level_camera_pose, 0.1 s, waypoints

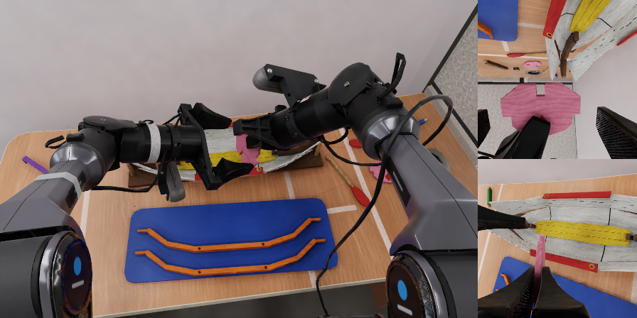R 27 461 352, -56 78 29, 83 48 30, 5. L -9 467 346, 82 48 32, -36 -1 93, 97. Camera 646, 0 83 56, 100 0 0
R507615338444578529583548530005 L498617336582548532464499593097

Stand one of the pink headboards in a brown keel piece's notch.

R507615338444578530583548530000 L496616335582548530466500594098
